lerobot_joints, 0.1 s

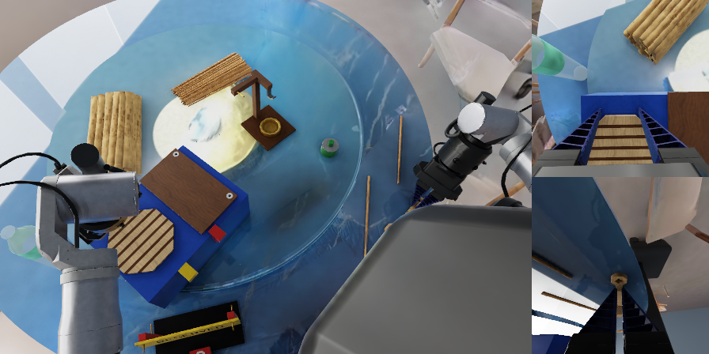R joints 18 -50 -26 -73 -79 89 -38, 92 -497 -19, 2 34 -94, -100 5 0, 10. L joints -75 17 -33 -53 32 83 49, 578 65 133, 42 2 -91, 5 -100 1, 70. Camera 161 37 825, 31 -34 -89, -74 -67 0
{"right_j1.pos": 18.4, "right_j2.pos": -50.3, "right_j3.pos": -26.2, "right_j4.pos": -72.8, "right_j5.pos": -79.2, "right_j6.pos": 89.1, "right_j7.pos": -38.4, "right_grip.pos": 10, "left_j1.pos": -75.1, "left_j2.pos": 16.7, "left_j3.pos": -33.0, "left_j4.pos": -52.5, "left_j5.pos": 32.4, "left_j6.pos": 83.4, "left_j7.pos": 48.6, "left_grip.pos": 68}

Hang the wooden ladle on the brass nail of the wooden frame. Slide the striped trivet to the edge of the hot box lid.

{"right_j1.pos": 18.8, "right_j2.pos": -51.1, "right_j3.pos": -25.1, "right_j4.pos": -72.9, "right_j5.pos": -80.5, "right_j6.pos": 88.1, "right_j7.pos": -38.2, "right_grip.pos": 0, "left_j1.pos": -71.9, "left_j2.pos": 17.9, "left_j3.pos": -33.8, "left_j4.pos": -60.4, "left_j5.pos": 31.3, "left_j6.pos": 86.6, "left_j7.pos": 45.4, "left_grip.pos": 68}
